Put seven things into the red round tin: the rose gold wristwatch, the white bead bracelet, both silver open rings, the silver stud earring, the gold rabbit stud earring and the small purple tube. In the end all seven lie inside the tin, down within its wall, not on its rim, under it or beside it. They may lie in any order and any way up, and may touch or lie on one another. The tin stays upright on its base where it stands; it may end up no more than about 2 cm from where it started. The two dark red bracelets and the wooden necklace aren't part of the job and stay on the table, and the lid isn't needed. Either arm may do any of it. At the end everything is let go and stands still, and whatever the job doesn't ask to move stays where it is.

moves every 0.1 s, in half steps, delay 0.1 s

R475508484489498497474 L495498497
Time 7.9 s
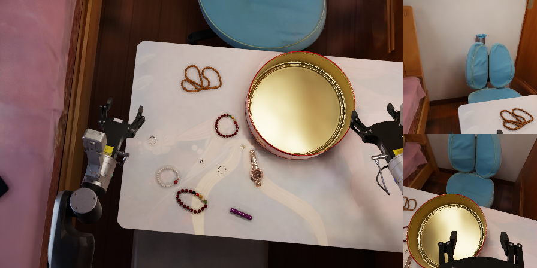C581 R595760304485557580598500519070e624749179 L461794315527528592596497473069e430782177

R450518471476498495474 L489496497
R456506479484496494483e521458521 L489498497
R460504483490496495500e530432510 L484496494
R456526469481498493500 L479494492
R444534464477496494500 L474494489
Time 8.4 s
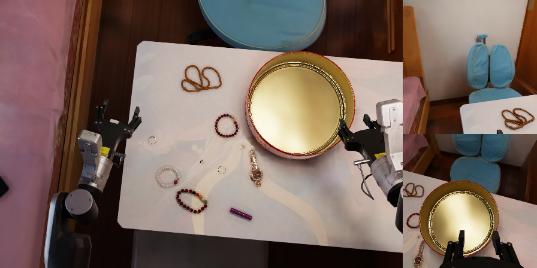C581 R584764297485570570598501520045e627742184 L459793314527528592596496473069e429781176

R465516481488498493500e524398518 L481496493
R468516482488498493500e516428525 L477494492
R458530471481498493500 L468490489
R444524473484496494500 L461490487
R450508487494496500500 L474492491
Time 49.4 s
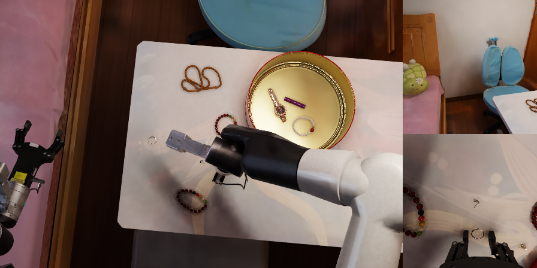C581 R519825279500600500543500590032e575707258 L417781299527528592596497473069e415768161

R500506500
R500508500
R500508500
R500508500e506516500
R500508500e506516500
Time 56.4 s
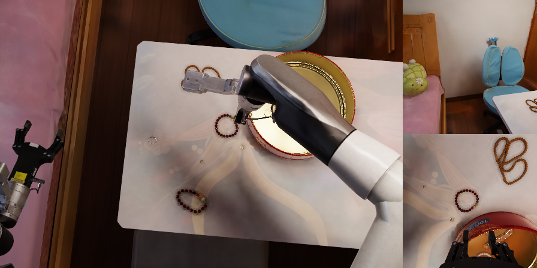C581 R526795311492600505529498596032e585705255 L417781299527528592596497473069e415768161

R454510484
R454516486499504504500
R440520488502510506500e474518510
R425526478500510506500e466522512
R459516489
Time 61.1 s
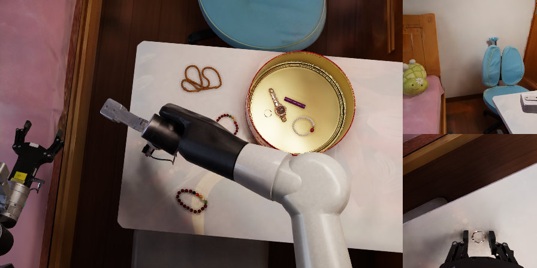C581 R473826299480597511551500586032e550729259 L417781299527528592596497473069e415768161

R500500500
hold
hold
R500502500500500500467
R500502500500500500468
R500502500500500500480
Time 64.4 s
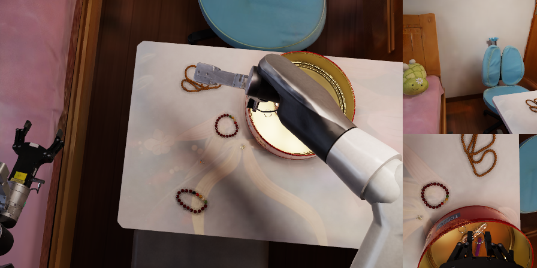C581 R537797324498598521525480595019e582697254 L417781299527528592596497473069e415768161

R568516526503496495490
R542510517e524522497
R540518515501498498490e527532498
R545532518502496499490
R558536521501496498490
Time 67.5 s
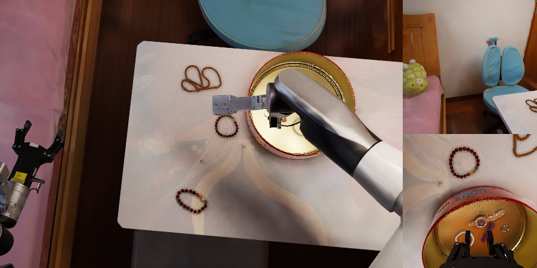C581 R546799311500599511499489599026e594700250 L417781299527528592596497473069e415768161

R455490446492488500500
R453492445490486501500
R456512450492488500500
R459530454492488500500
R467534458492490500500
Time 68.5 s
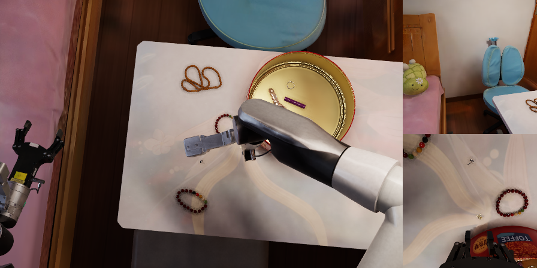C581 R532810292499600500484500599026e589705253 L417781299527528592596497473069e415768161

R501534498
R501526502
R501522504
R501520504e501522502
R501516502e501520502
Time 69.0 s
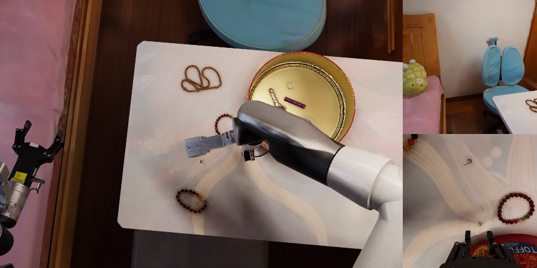C581 R532817293500600500483499599026e588709254 L417781299527528592596497473069e415768161

R500514500
R503512503
R501512504
R501514504
R501510502
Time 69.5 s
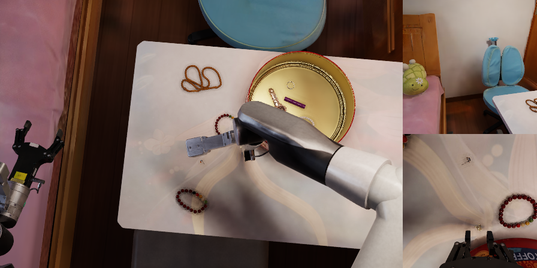C581 R532820293499600500484500599026e588712255 L417781299527528592596497473069e415768161

hold
hold
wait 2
R499504502
R499510502
R500514500499500498500
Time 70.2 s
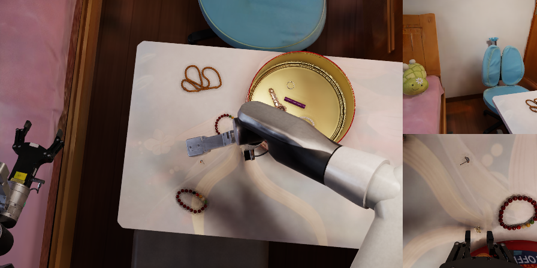C581 R532822294499600500484500599026e588713255 L417781299527528592596497473069e415768161

R499514498
R499508498
R502508499
R502512501
R500508500
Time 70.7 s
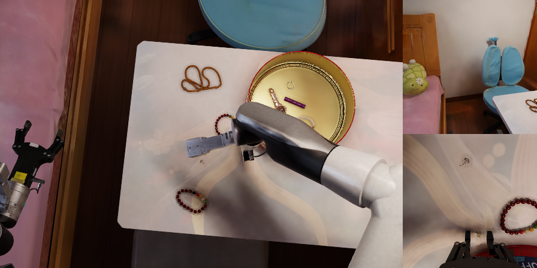C581 R532825293500600500484500599026e587715255 L417781299527528592596497473069e415768161

hold
hold
hold
hold
R500502500498500501474
R500502500498500501474
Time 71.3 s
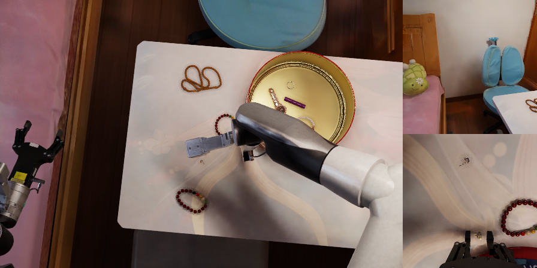C581 R532825294500600500483500599021e586715256 L417781299527528592596497473069e415768161

R499502498500500500485
hold
hold
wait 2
R502470499
R500438500
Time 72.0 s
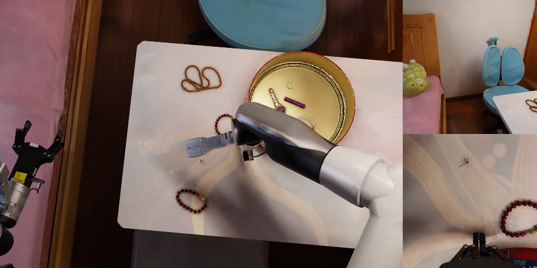C581 R532825293500600499483501599002e587714255 L417781299527528592596497473069e415768161

R502406508
R505392511
R521392523
R536396531
R551440539
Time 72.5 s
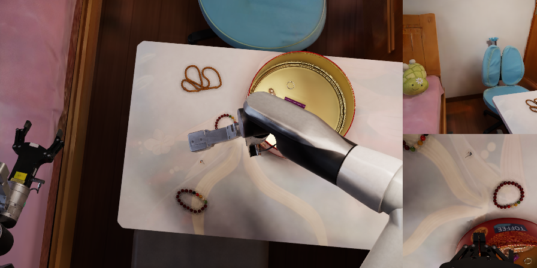C581 R535803294500600498483502599002e591702252 L417781299527528592596497473069e415768161

R561480545
R561500536
R551520533
R544542529
R539548520
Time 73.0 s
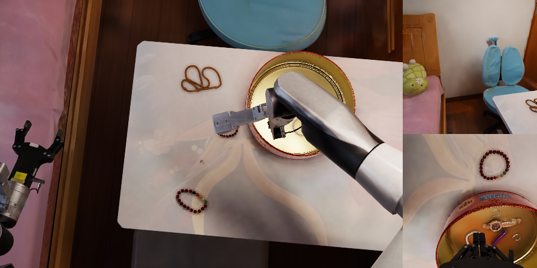C581 R548800304500600500483500599002e595700249 L417781299527528592596497473069e415768161

R532552516
R525556516
R516542506
R509536502
R506536505
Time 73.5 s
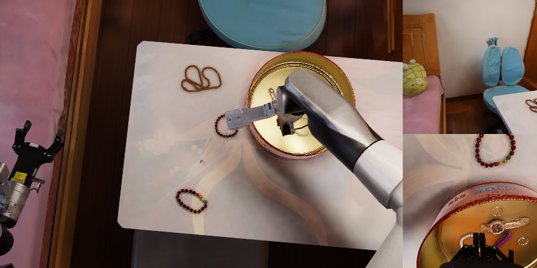C581 R555812307500600500484500599002e595707251 L417781299527528592596497473069e415768161

R504532501
R502528499e501528502
R500524500e502528501
R497522497
R498516499
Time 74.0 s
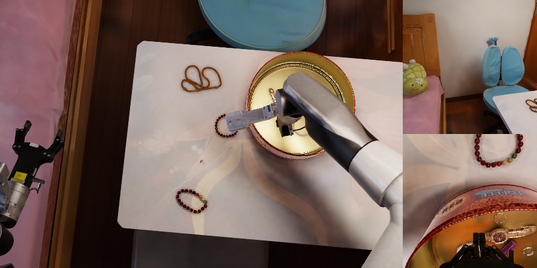C581 R555820308500600500483500599002e594713252 L417781299527528592596497473069e415768161

R498512501
R498512501
R496512501
R496512499
R498508501
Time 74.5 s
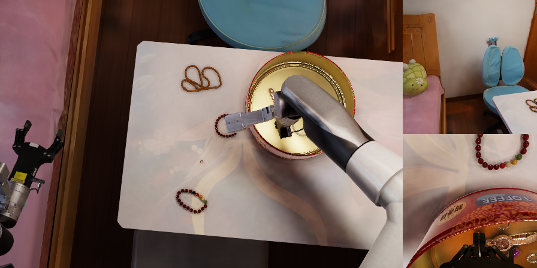C581 R555823307500600500484500599002e594715252 L417781299527528592596497473069e415768161

hold
hold
hold
hold
R498498501500498500521
R498496501500500500521
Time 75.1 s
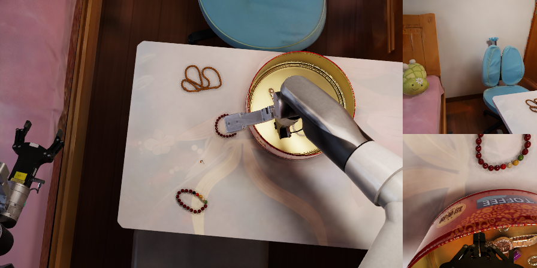C581 R555824307500600500483500599004e593715252 L417781299527528592596497473069e415768161

R500498500500500500516
hold
hold
hold
R502466501
R505434503500504500500
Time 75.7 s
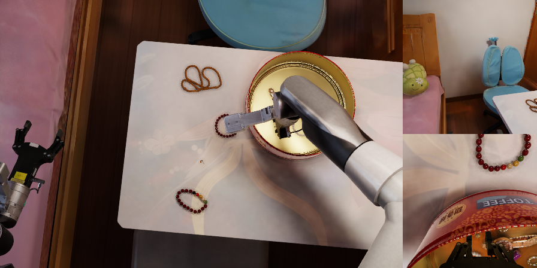C581 R555823307500600499483501599021e594714252 L417781299527528592596497473069e415768161

R495404504502514499500
R482392497502522499500
R456404486502528501500
R439424476502534501500
R431458470501530502500
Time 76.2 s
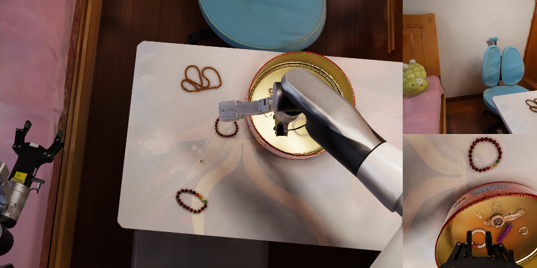C581 R550801304501600499502501600021e596704250 L417781299527528592596497473069e415768161

R431484472501526502500
R437496470500522500500
R439510468498520501500
R436520467498520501500
R433526463498520501500
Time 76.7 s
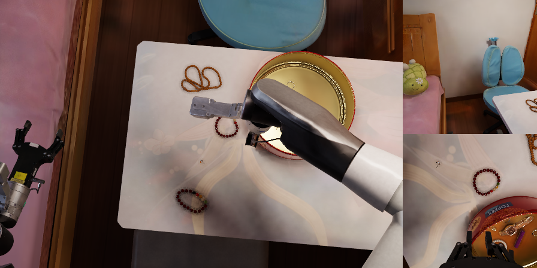C581 R534798298500600501526499597021e592706252 L417781299527528592596497473069e415768161

R455518474497510503500e466478512
R466520485501508498500
R455528482501512498500
R447536470498512499500e455506517
R453542474499510498500
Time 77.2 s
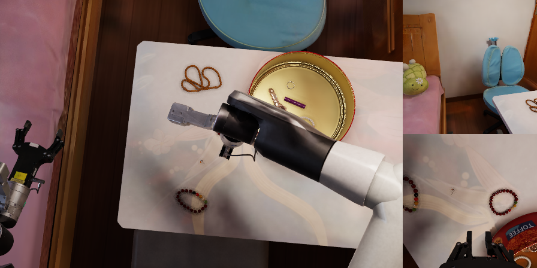C581 R520804291499600500538501592021e584708256 L417781299527528592596497473069e415768161

R454544478499508498500
R467532479498506501500e465504510
R474530481e465486508
R481526493
R483524490
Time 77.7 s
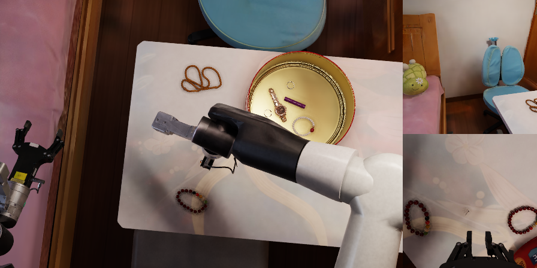C581 R511813287499600500543500590021e575710259 L417781299527528592596497473069e415768161

R485524490
R487522491e466482504
R489520491e463474502
R496510501
R496510499
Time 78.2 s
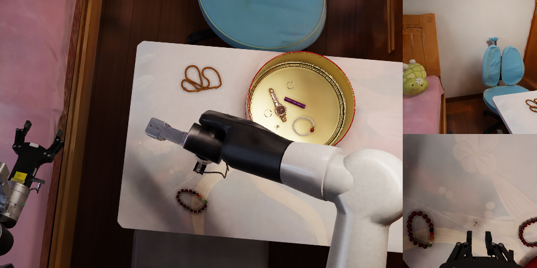C581 R507818285499600500543501590021e568709260 L417781299527528592596497473069e415768161

R493510498
R494512495e482494501
R494514495e482494501
R498508499
hold
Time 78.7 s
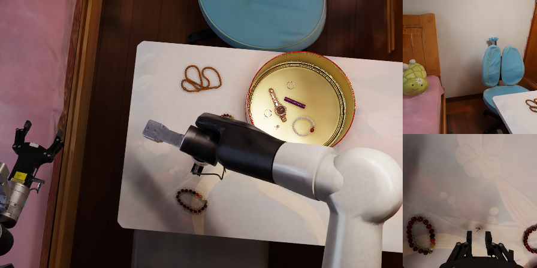C581 R505821284499600500543500590021e565709260 L417781299527528592596497473069e415768161

hold
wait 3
R504506499
R506510498
R506508498
R502508499
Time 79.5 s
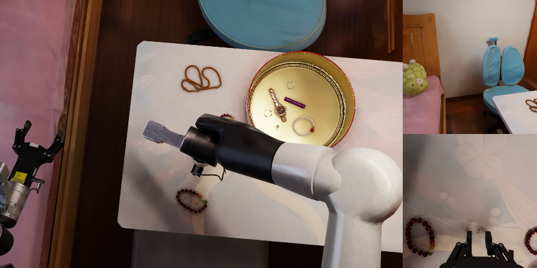C581 R506822284499600500543500590021e565709260 L417781299527528592596497473069e415768161

R502512499
R502510499
R502510499
R501512502
R500510500
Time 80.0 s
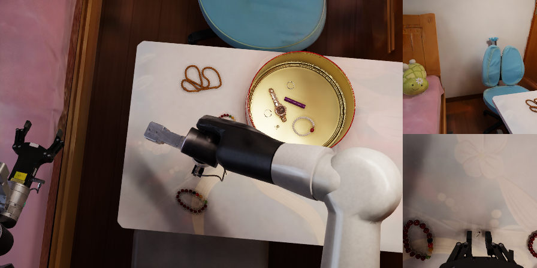C581 R506825284499600500543500590021e565711260 L417781299527528592596497473069e415768161

R500506500
R500506500
R500506500
R500506500
R500506500
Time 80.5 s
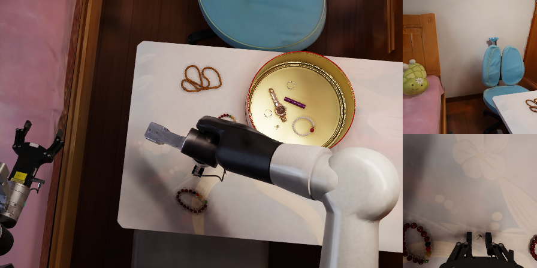C581 R506826284500600500543500590021e564712260 L417781299527528592596497473069e415768161

R500506500
R500500500
hold
R500498500
hold
R500500500500500500479
R500502500500500500478
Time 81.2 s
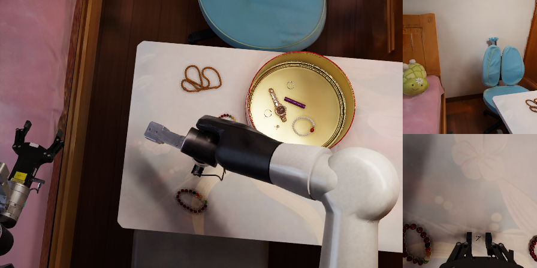C581 R506826284499600500543500590017e564712260 L417781299527528592596497473069e415768161

R500502500500500500488
R500500500500500500494
R500500500500500500494
R500500500500500500494
R510468507
R523436514
R539410532504500501494
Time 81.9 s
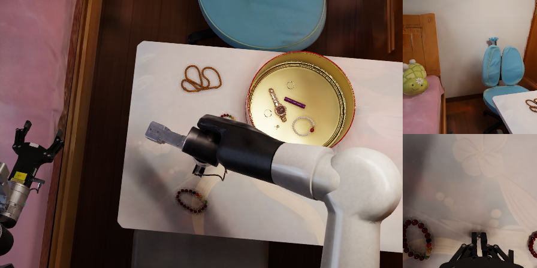C581 R507823284500600499543501590007e566710260 L417781299527528592596497473069e415768161

R550400542506500500494
R563408552508500500494
R571420558510500499494
R570446553510502499494e533448476
R564466548508502500494e524462481
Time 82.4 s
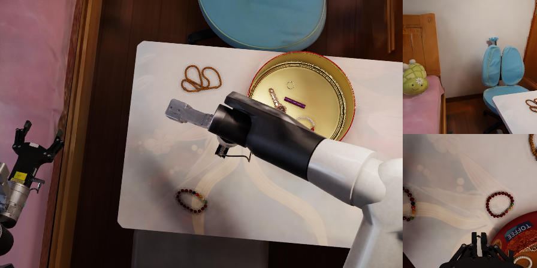C581 R521803295499600504543496590007e577696255 L417781299527528592596497473069e415768161

R563474544508500498494
R543482531506502498494
R540492530506502498494
R551500537506500500494
R563500544506502500494
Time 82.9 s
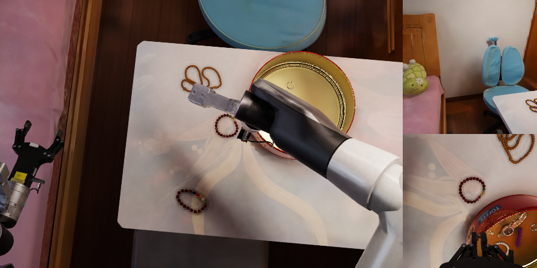C581 R534799304500599510543491590007e583691252 L417781299527528592596497473069e415768161

R544500531
R542506529506502498494e530524497
R550514535508500500494e539534497
R556522536505502503494
R538514524
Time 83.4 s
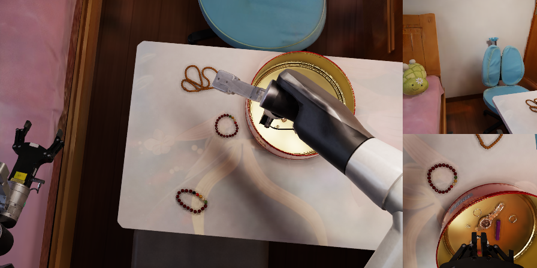C581 R547801314501599516543485589007e589695251 L417781299527528592596497473069e415768161

R540520524504502499494
R547528532506500498494e527542498
R556534536506500498494e531552499
R532526518
R530528518502502501494
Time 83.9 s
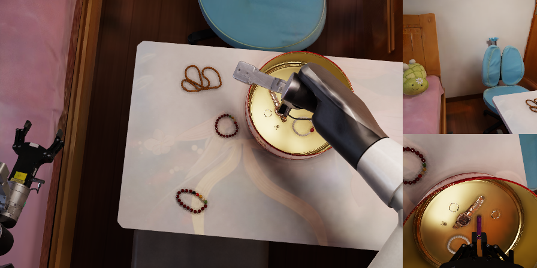C581 R558807322501598521543481588007e594702250 L417781299527528592596497473069e415768161

R539536528
R539534520502502499494
R530532516e514540498
R526532517504500499494e514544498
R521532508
